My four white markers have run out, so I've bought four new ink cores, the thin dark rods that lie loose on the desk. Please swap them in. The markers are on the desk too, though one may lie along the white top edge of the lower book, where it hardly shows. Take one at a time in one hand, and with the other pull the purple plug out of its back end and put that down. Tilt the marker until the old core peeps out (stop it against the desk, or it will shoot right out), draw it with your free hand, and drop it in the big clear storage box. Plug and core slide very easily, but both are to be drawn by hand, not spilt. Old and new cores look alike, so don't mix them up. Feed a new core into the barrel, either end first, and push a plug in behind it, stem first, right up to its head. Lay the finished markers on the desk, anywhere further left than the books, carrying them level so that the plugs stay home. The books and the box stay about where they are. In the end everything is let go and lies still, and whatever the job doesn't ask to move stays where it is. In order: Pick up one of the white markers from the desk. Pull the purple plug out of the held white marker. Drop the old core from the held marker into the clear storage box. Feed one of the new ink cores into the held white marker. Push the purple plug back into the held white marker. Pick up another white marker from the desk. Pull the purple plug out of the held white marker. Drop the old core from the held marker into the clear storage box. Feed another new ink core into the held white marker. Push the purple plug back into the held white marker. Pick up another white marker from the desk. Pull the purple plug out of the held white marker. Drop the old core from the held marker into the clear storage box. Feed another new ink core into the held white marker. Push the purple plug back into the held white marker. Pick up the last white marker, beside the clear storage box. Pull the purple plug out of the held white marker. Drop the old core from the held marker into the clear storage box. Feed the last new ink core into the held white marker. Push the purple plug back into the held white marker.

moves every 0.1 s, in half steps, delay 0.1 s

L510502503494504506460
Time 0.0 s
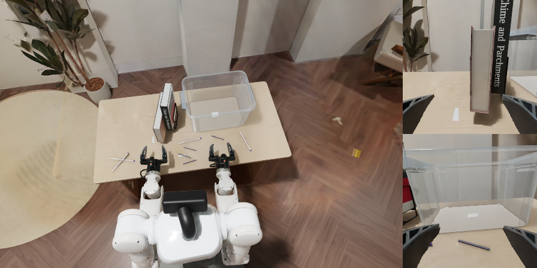C561 R522806407494508599600506506086e532787265 L428806402494509599600500506085e435788260

L520506505487508511460
L544506510477516523460
L561510515468524532472
L575506518466532536484
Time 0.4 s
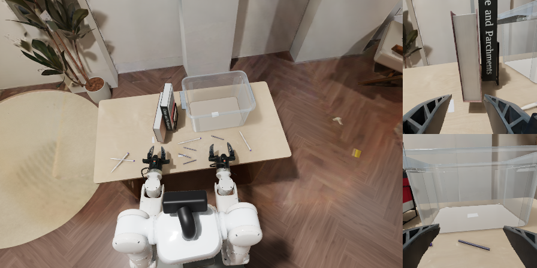C561 R522806407494508599600506506086e532787265 L434810403500524597599512497034e432788262

L579508520462536538495
L581508522464540538500
L583504524466544536500
L581510522466548534500
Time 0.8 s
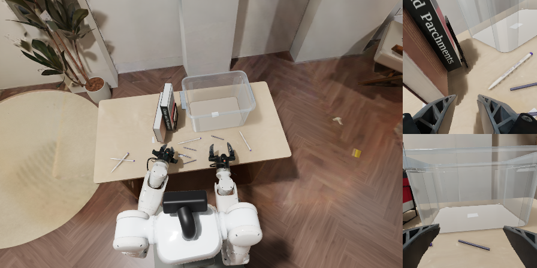C561 R522806407494508599600506506086e532787265 L452815406517556581585534459024e419788279

L579508524468552534500
L575510526470554530500
L573508528470556528500
L552508547475552525500
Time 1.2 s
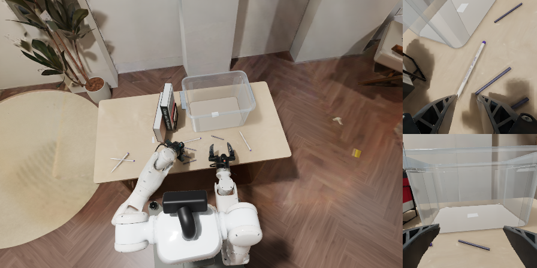C561 R522806407494508599600506506086e532787265 L469819408531578554553533422024e410779306

L533506566479548519500e523426629
L510510569483534513500e537440598
L498510568489522509500
L492512544496510506500
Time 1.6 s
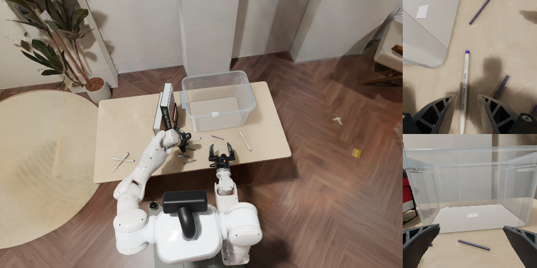C561 R522806407494508599600506506086e532787265 L473821421535587535526526407024e413768326

L493510520
L498508504
hold
hold
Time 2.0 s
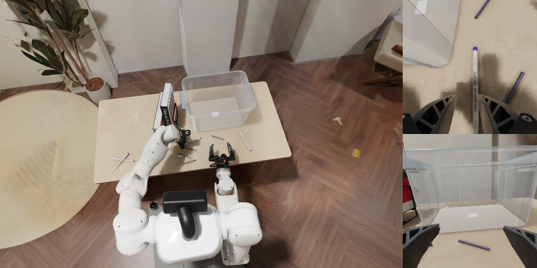C561 R522806407494508599600506506086e532787265 L472822423534588534526526407024e416765330

hold
L506504502
L510508503
L508506500
L506506500
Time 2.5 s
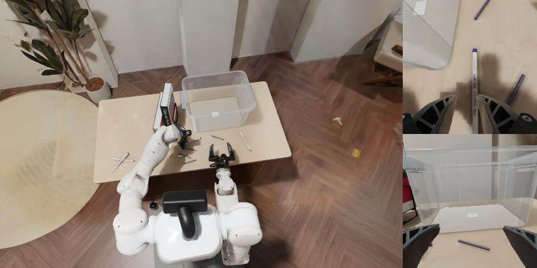C561 R522806407494508599600506506086e532787265 L474823423534587534525526407024e417765330

L508508502
L510508503
L510508503
L510508503
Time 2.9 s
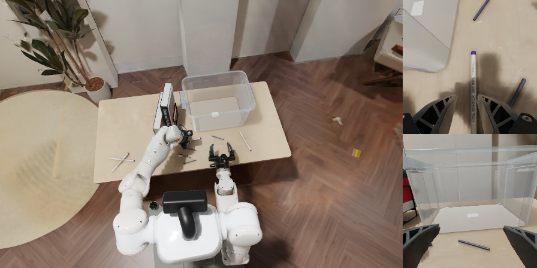C561 R522806407494508599600506506086e532787265 L476825424534587534526526407024e419766330

L510508501
L508508500
L508510502
L508510502
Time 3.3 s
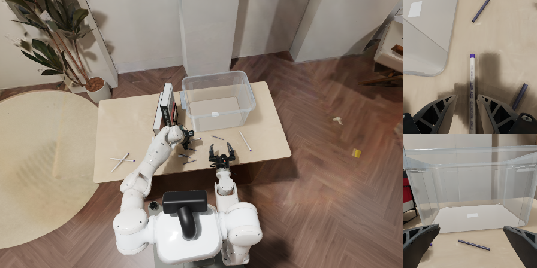C561 R522806407494508599600506506086e532787265 L478826424534587534526526407024e420766331

L504510500
L500512500
L500510500
L500510498
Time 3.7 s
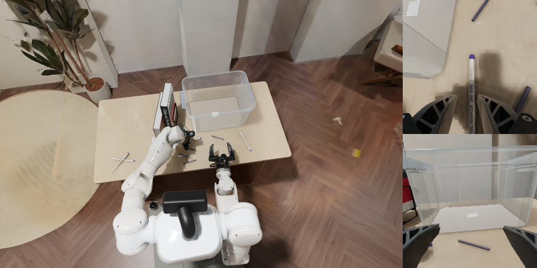C561 R522806407494508599600506506086e532787265 L478828424534587534526527407024e421766331

L500510498
L498512498
L500512498
L500512498
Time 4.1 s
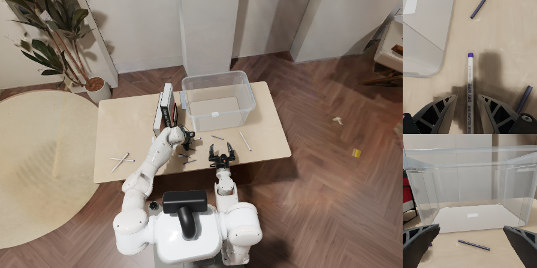C561 R522806407494508599600506506086e532787265 L478830424534587534526527407024e422766331

L500512498
L500512498
L500512498
L500512498
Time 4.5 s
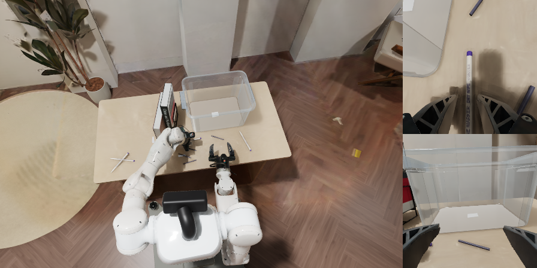C561 R522806407494508599600506506086e532787265 L478831424534587534525527407024e423767331

L498512498
L498516496
L500500500500500500500
L500500500
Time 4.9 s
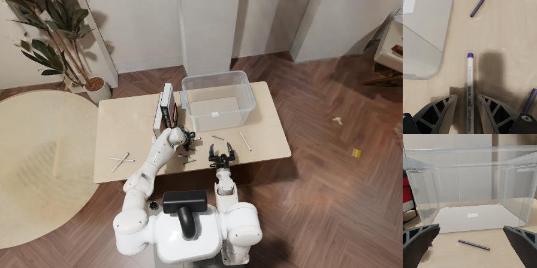C561 R522806407494508599600506506086e532787265 L479831425535587535525528407024e423767331

hold
hold
hold
L498504500500500500476
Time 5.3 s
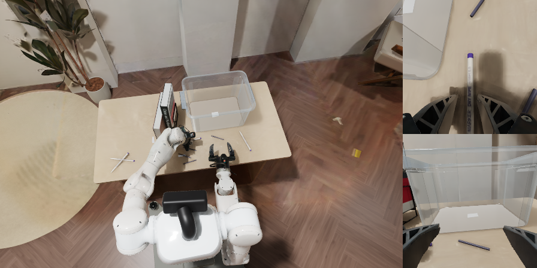C561 R522806407494508599600506506086e532787265 L479831425535587535525527407024e423766331

L498508500500500500476
L500504500500500500489
L500504498500500500492
L500504498500500500492
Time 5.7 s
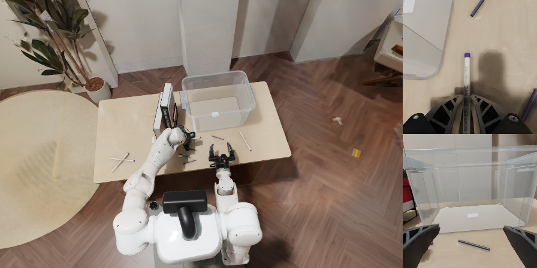C561 R522806407494508599600506506086e532787265 L479832425535587535525528407008e423767331

L500504498500500500492
L500504498
L500504496
L498504496
L498504498
L498504498
L498504498
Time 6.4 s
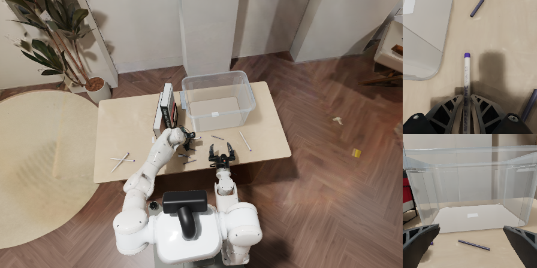C561 R522806407494508599600506506086e532787265 L479832425535586536525528407008e423767330

L498494498
L498484496
R484502497494496496460 L501470480502502500492
R470506494489490489460 L506458466506504500492
R435508487477478479460 L487466445514508503492
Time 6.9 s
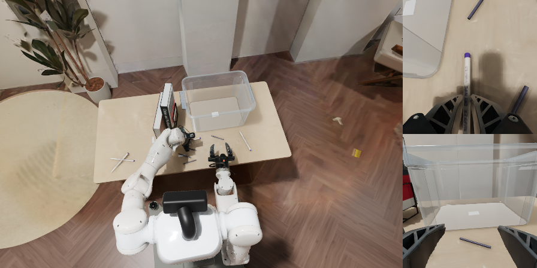C561 R520807407492511599600503508063e533787265 L478828422535587535525528407008e419768328

R409512481466470470468 L470474430522514503492
R389508478464462466480 L432482432528518505492
R381504480464456464492 L405482443532522504492
R377504479464450466500 L380482456534524504492
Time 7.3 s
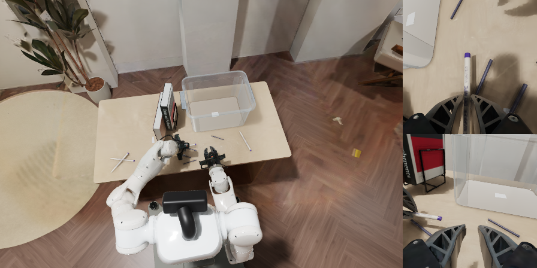C561 R498812401474545585592485536022e539788273 L465824409537580547512546412008e399770311

R377502481466448468500 L376484455532524502492
R381504484470444470500 L374484459532522502492
R381506484469442472500 L372486459530522500492
R387510486471440474500 L378488459526522499492
